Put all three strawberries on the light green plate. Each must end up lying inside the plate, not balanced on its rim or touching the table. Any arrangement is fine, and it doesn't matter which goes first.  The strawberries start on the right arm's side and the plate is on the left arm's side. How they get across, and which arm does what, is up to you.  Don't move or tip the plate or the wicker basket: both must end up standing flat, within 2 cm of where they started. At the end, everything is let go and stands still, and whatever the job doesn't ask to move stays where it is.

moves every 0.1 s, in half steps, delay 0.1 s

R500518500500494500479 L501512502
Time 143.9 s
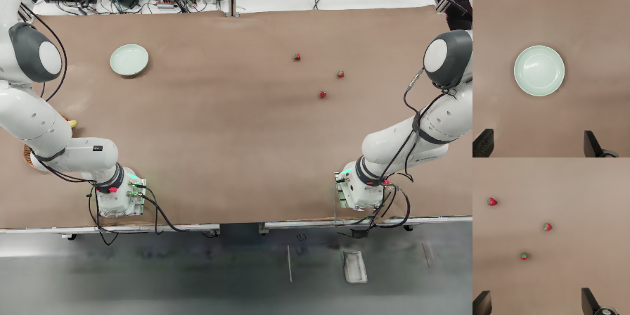C570 R638661463498600495600502497085e636617351 L370666478501600508600500495085e371619355

R503538501500486500479 L504524502
R504566502503478501480 L507542507498498501500
R506588501503474501500 L511554509
R506584494503476501500 L511552509
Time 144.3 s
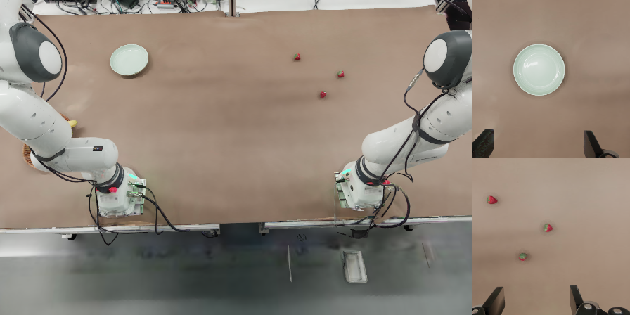C570 R639671465498600494600502505064e636617351 L371672478501600507600500496085e371619355

R507584488502476499500 L514556510
R508582483504474499500 L515556509500498500500
R508580483504474499500 L515554509
R510584479504474499500 L515556509500496500500
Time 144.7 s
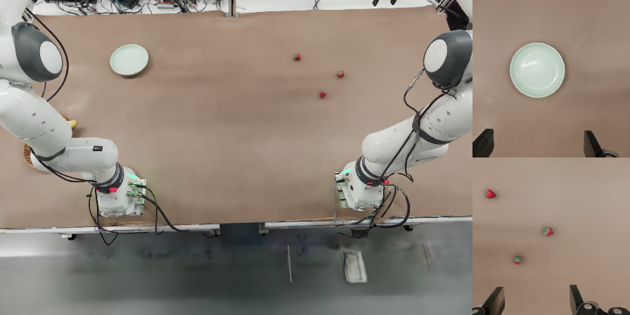C570 R639685466498600494599503516064e636617351 L372680479501600506600500496085e371620356

R510586479504474499500 L517558511
R511582481506474498500 L518556510500496500500
R514582481506474498500 L518558510
R514584481505472497500 L518558510498496501500
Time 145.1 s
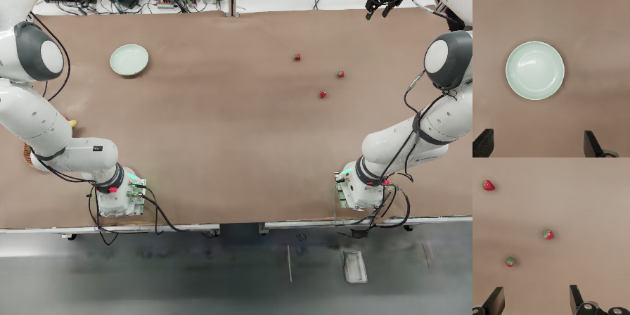C570 R639699466498600495596503527064e636616350 L373689480501600505600500497085e372620357

R514580481505472497500 L517556511
R515582483505472497500 L518558512
R516584487505472497500 L516560513
R517582489503474498500 L515558512500498500500
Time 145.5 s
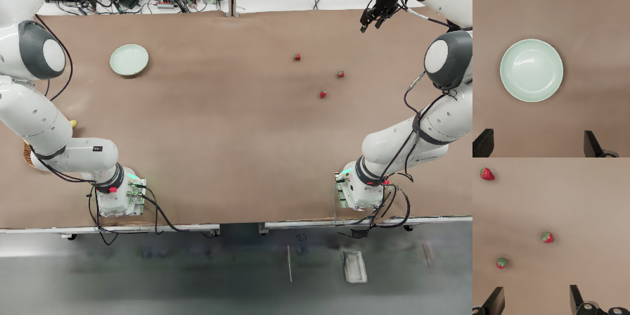C570 R640711465498600496593503537064e636617351 L375697481501600504600499498085e372621359

R516586492503474498500 L515558512
R517590496503472498500 L515558512498496501500
R514590500503474498500 L517556511
R514594500502474496500 L518556512
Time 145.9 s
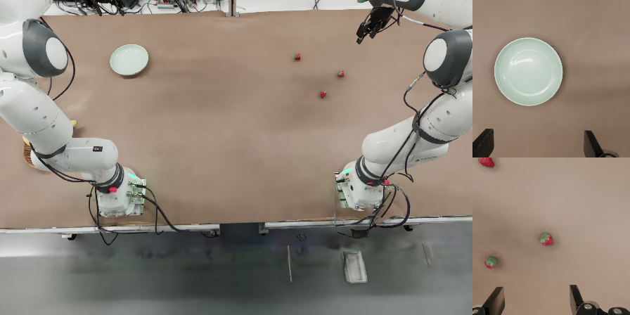C570 R641724464498600497588503548064e636617353 L376706482501600502600499499085e372622362

R514594503502472496500 L518558512
R514590503503472498500 L515556512501496502500
R516592502503472498500 L515558512
R516592502503472498500 L515558512
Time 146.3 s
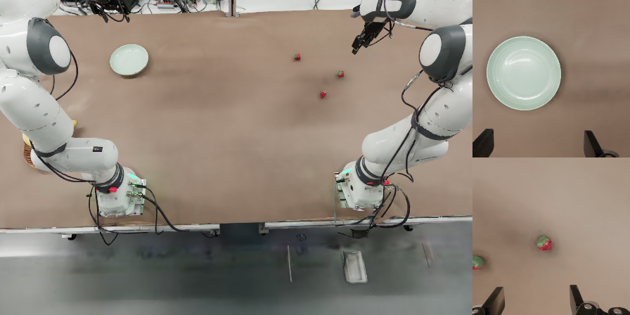C570 R641738464499600498581502558064e636619358 L378715483501600502600499500085e372624365

R514590500502474499500 L515556512499498503500
R516590502502474499500 L515558512
R514590503502474499500 L513556513499498503500
R512584504503476501500 L513552513
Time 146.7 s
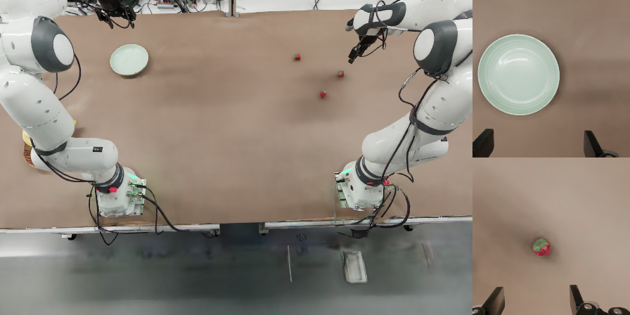C570 R642752464500600498574501568064e636622365 L379724484501600501600499500085e373625368

R509562503503482501500 L509540511
R507552503503484501500 L508532509501498502500
R504540502503484501500 L508526509
R503534501504484502500 L507522507
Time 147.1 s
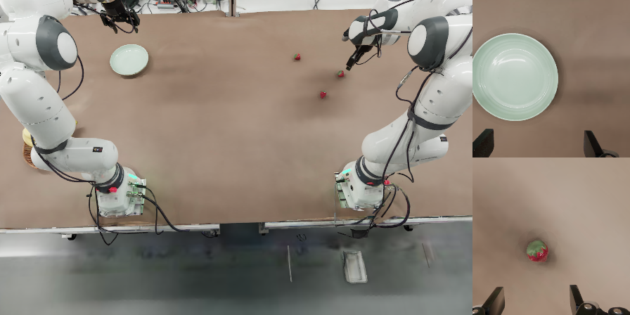C570 R644762465501600498568501573064e636625371 L380730485501600500600499501085e373627371

R503530501502486503500 L507520507501498502500
R503526501501488502500 L507516507
R503520501501490502500 L507512507
R501518502502490503500 L507512507
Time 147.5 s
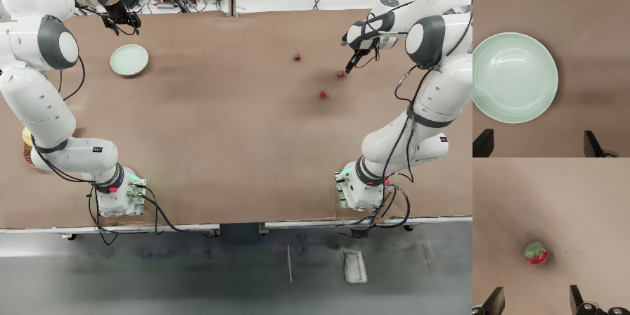C570 R644766464501600498564501577064e636626373 L381733485501600499600499501085e373628372

R499518503504490502500 L507510507
R501518502504488502500 L507512507501498502500
R501520502502488503500 L507512507
R500514500501490502500 L507510507
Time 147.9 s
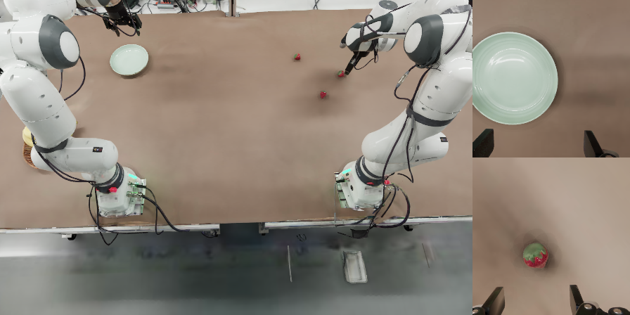C570 R644769465501600499561500579064e636627375 L381734485501600499600499501085e373628373

R500508500501494502500 L507506507
L507502507
L507500507
L504498507
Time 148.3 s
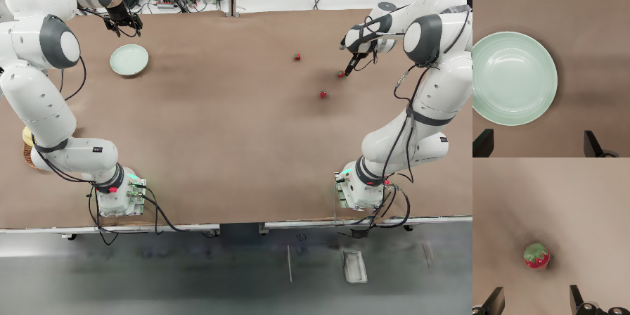C570 R644770464501600499560501580064e636627375 L381735486501600499600499502085e373629373

L501500504
L498500504
L497500502
L497500502
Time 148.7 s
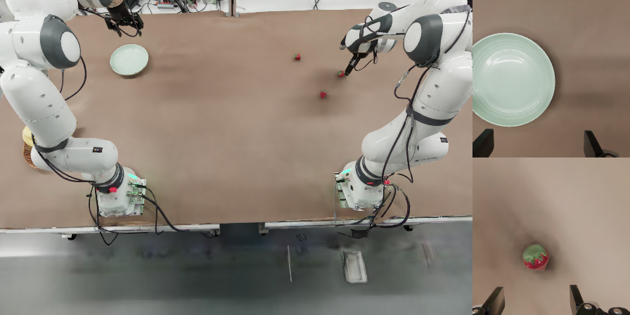C570 R644770465501600499559500581064e636627375 L382735486501600500600499502085e374629373

L497500502
L497500502
L497500502
L497500502
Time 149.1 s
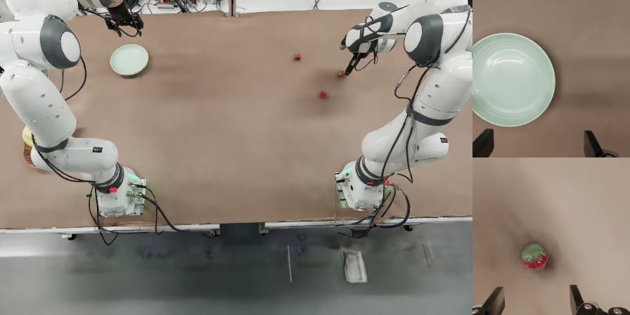C570 R644770465500600499558500581064e637627375 L382735486501600500600499502085e374629373

hold
hold
hold
hold
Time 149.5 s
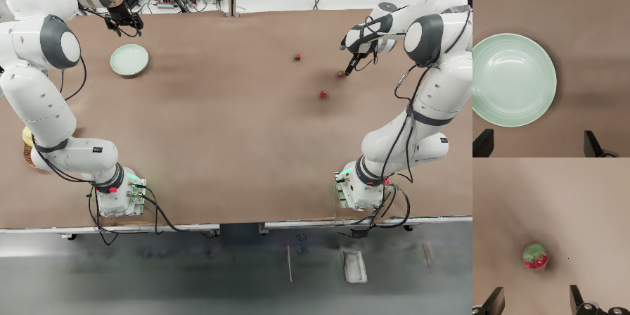C570 R644770465500600499558500581064e637628376 L382735486500600500600500502085e374629373

R484508508
R469516515
R463532520
R464546521
R469552523
R477548523
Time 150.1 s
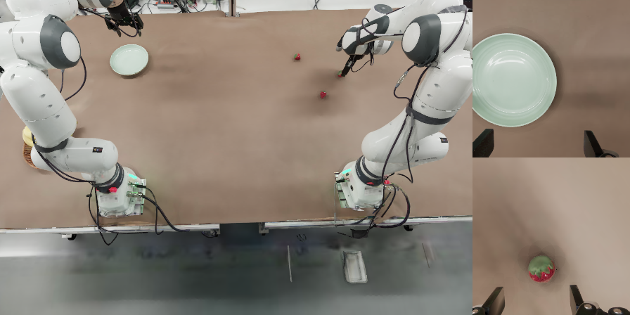C570 R640774465500600500556500583064e636629378 L382735486500600500600500502085e374629373

R484542523500506500500
R488534522500506500500
R492530520500506500500
R493526519500506500500
